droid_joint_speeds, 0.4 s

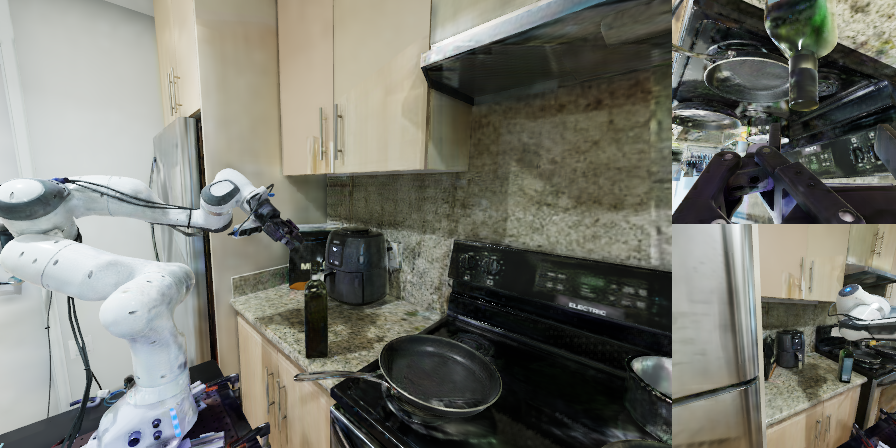R joints -32 -68 49 -154 1 127 59, 388 13 355, 41 -65 -64, 84 55 -1, 70. Camera -43 -740 544, 61 78 -14, 79 -62 0

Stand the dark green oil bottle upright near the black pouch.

[-0.03, -0.02, 0.02, 0.01, 0.05, -0.01, -0.04, 0.21]
